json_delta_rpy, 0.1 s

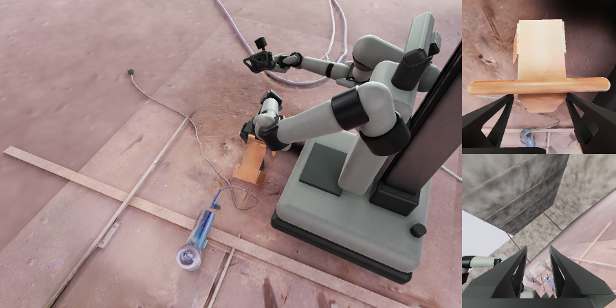R 513 -254 374, 46 74 50, 75 -2 -66, 39. L 376 -53 128, -1 3 -100, -100 -7 1, 90. Camera 100 756 1145, 27 -55 -79, -90 -44 0

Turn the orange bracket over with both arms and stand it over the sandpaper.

{"right": {"grip": 0.44}, "left": {"position": {"x": 0.9, "y": -1.0, "z": 3.2}}}
